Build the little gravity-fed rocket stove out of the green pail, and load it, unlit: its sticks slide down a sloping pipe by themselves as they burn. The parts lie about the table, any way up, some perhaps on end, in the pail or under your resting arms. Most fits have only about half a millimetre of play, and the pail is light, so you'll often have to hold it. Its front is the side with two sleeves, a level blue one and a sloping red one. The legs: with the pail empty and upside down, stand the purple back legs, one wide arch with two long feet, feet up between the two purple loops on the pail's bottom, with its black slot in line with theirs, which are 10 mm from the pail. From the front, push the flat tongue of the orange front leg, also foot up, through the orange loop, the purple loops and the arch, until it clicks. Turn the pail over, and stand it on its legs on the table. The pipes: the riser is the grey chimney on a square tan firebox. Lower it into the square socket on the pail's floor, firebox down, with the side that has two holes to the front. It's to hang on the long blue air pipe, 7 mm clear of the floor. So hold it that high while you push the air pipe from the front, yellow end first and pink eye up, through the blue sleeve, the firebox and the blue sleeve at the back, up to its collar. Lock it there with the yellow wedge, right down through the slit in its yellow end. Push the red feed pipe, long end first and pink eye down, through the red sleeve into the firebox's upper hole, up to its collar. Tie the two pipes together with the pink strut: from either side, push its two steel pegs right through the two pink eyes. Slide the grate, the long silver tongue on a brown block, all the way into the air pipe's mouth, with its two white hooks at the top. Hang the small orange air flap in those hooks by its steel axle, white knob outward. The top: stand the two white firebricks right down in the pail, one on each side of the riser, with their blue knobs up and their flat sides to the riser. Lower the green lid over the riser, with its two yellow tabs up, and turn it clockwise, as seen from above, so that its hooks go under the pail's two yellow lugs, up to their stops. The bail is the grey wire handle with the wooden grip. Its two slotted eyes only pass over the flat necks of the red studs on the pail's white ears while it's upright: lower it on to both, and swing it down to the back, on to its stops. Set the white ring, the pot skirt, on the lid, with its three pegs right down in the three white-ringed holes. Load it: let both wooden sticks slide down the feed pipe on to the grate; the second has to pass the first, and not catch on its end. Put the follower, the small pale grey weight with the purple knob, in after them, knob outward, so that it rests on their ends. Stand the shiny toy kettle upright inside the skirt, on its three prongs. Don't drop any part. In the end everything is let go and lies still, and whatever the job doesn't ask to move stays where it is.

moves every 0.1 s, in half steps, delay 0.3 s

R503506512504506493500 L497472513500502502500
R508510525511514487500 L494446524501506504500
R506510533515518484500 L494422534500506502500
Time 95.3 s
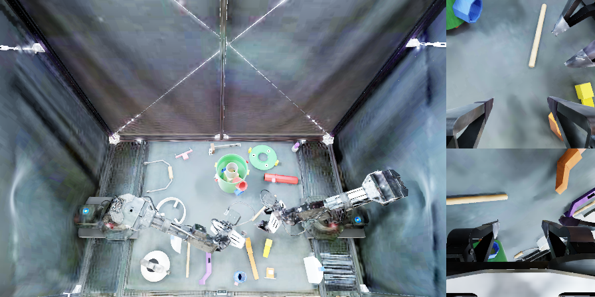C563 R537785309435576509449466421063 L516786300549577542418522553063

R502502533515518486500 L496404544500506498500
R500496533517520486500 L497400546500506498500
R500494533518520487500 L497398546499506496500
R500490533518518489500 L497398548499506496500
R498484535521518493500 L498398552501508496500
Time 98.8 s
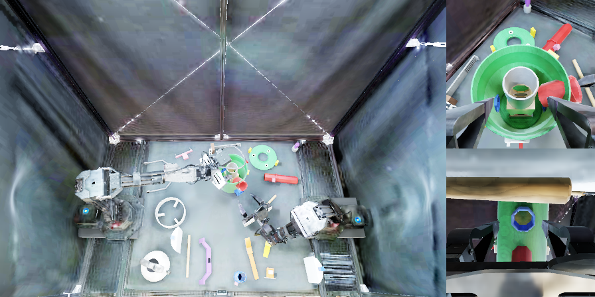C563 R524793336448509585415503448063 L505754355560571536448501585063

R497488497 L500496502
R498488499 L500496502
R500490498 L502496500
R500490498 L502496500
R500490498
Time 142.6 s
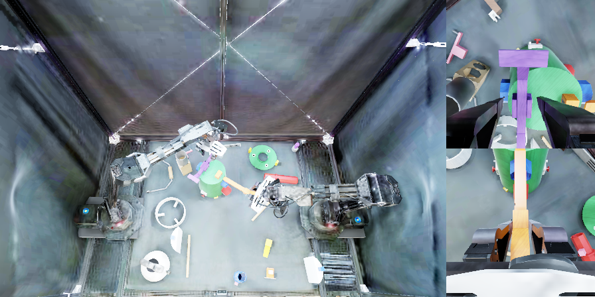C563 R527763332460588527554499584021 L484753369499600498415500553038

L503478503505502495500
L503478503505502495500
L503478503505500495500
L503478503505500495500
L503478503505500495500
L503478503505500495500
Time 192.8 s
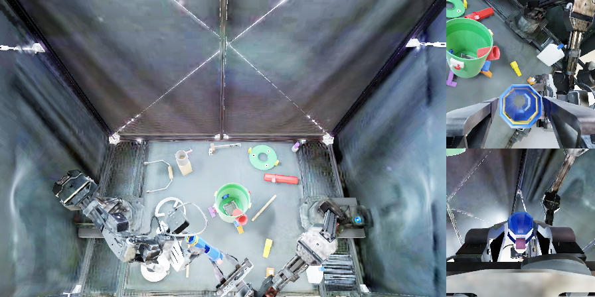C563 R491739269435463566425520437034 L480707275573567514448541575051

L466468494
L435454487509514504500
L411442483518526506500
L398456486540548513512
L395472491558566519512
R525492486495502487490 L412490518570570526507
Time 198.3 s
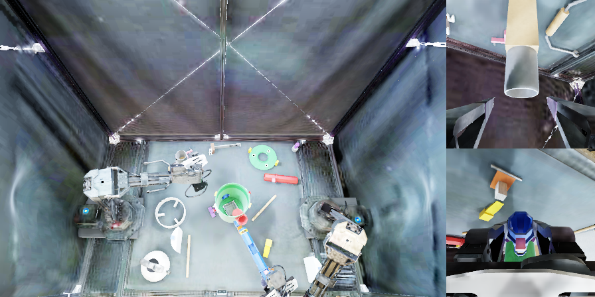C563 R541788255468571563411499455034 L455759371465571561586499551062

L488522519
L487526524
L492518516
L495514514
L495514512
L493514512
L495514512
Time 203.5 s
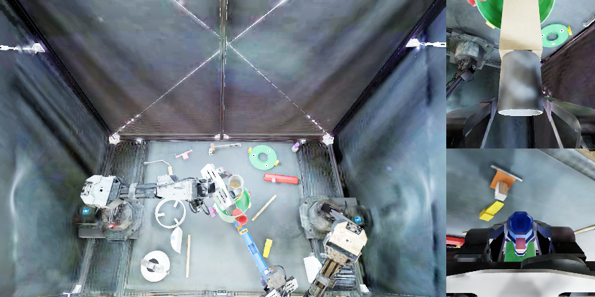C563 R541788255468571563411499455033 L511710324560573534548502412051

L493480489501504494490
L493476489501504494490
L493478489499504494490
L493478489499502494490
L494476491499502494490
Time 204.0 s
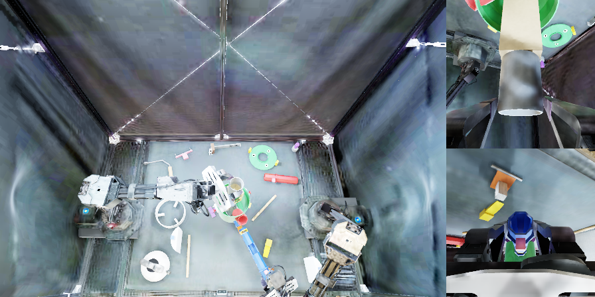C563 R541788255468571563411499455033 L511712324560573533546502411051

L494476491501504494490
L494476491501504494490
L493476489501502494490
L494474491501502494490
L493476489501504494490
L493476489498504492490
L495476489498504492490
L494478491499502494490
L494478491
L494478491501502494490
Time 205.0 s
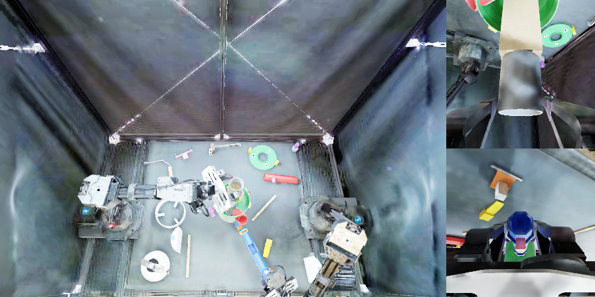C563 R541788255468571563411499455033 L511712324560573533546502411051

L494476491501502494490
L496478491499504494490
L495478489499504494490
L496478491499502494490
L496476491499502494490
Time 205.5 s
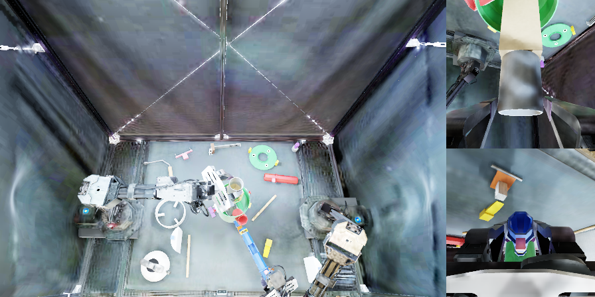C563 R541788255468571563411499455033 L511712324560573533546502411051

L494476491501502494490
L496476491501504494490
L496476491500504492490
L498476490498504492490
L496476491499502494490
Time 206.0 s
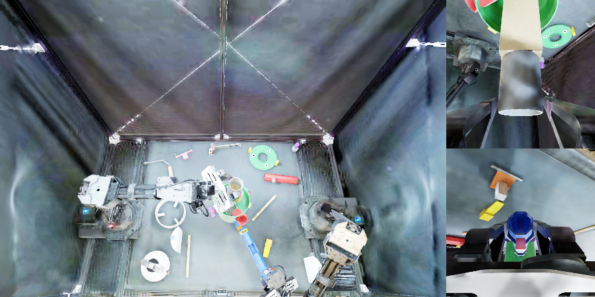C563 R541788255468571563411499455033 L510712324560573533546502411051

L494478491499502494490
L490460486500504490490
L487442481498508484490
L487444482498506484490
L490454484499506486490
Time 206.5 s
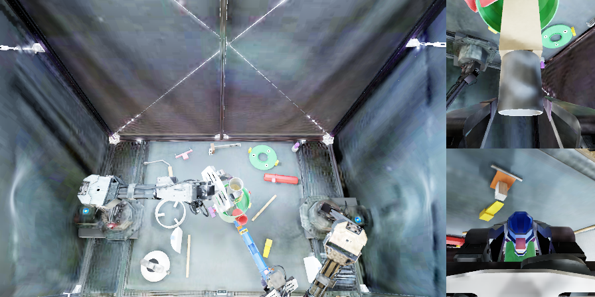C563 R541788255468571563411499455033 L510712324560573533546502411051

L495472489500504492490
L496484493501502496490
L496486493
L498490492
L499494494500502498490
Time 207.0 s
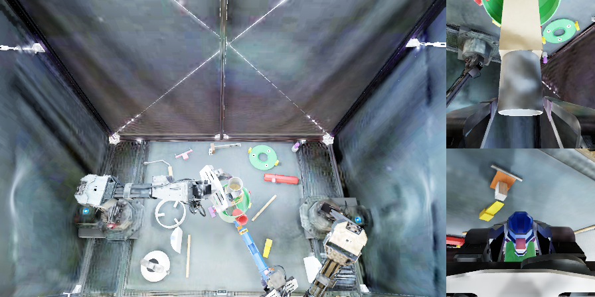C563 R541788255468571563411499455033 L510708323563571532545500411051

L501496494
L501500496500500500490
L501502496
L503502495
L503498495
L503498495
L503498495
L501496496
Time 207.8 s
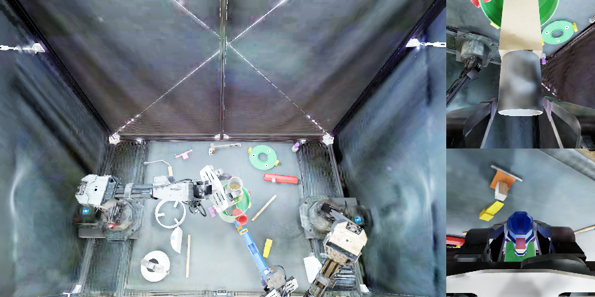C563 R541788255468571563411499455033 L510709323562571532546501411051

L501496496
L501496496
L501496496
L501496496
L501496496
L501496496
L501498496
hold
hold
L500496498
L498496499
L498496499
L498496499
L498496499
L498496499
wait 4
R499500504 L500526498
R495500514 L500556498
R494502516502500500490 L500570498500502500490
R493500520 L500574500
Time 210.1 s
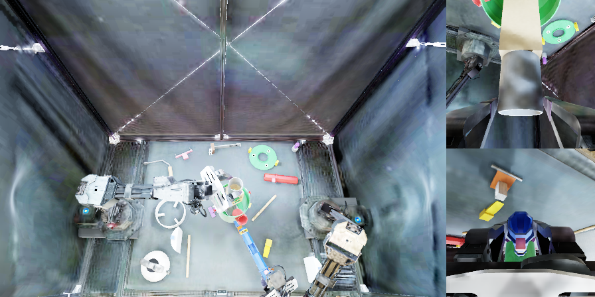C563 R541788255468571563411499455033 L510711323563571532546500411051

R494498516 L498572500
R496496509 L499572502
R497494505 L499574502
R497494505 L500570500
R499494504 L500544500
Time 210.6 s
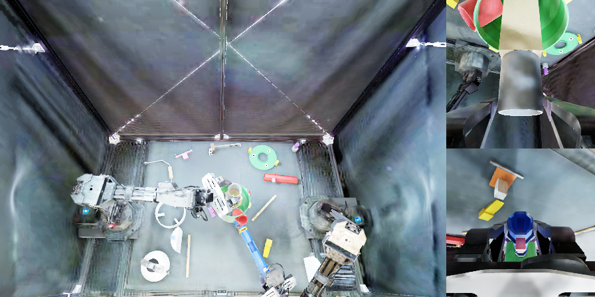C563 R540789257468570564411500455033 L510729323562572532545501411051

R499494504 L499536502
R499494504 L500532500
R497492503 L500532500
R497492503 L500528500
R499494502 L500524500
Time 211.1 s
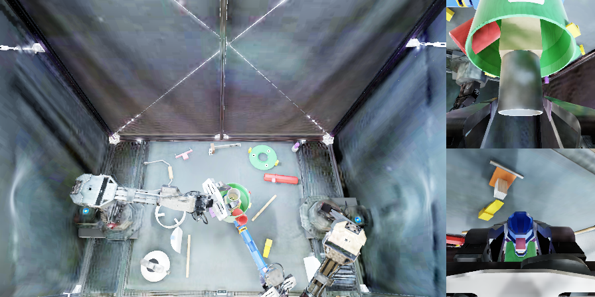C563 R540789257468570564411500455033 L510741323562571532545500411051

R499494502 L502522500
R499494502 L502520500
R499494504 L502522500
R499494502 L502524500
R499494502 L502526500
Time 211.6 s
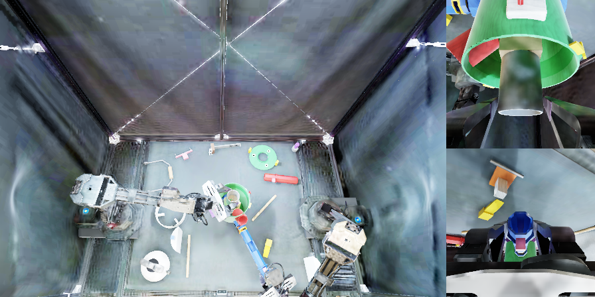C563 R540789257468570564411500455033 L510745323563571532545500411051

R499494502 L502520500
R499494502 L502514500
R499494502 L502512500
R499494502 L502512500
R499496502 L502512500
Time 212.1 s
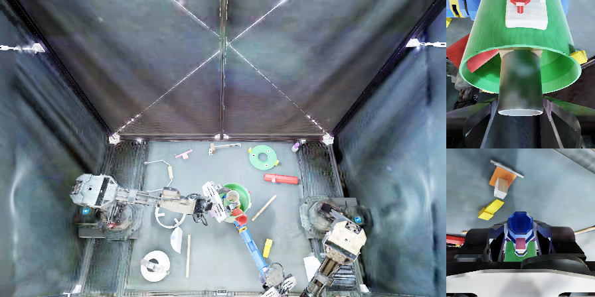C563 R540789257468570564411500455033 L509747323564570532545500411051

L502512500
L502510500
L502508500
L502504500
hold
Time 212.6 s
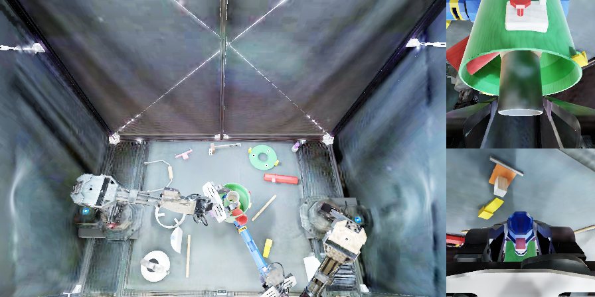C563 R540788258468570563411500455033 L510748323563571532545500411051

L500504500
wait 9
L500508500
L500514500
L500520500
L500518500
L502518500
L500518500
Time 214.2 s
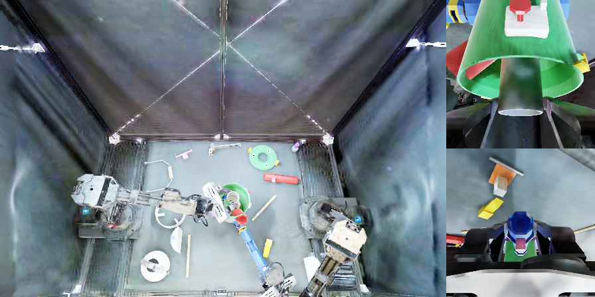C563 R540788258468570563411500455033 L510750323563571532545500411051

L500516500
L499512502
L498512500
L498510500
L498506500
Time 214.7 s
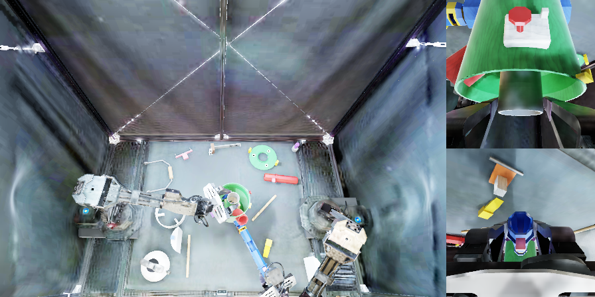C563 R540788258468570563411500455033 L510752323564570532545500410051

L498504500
L498504500
L498504500
L498504500
L498504500
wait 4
R500498498
R498498499501502498490
R498498499
hold
R497502497
R498502499
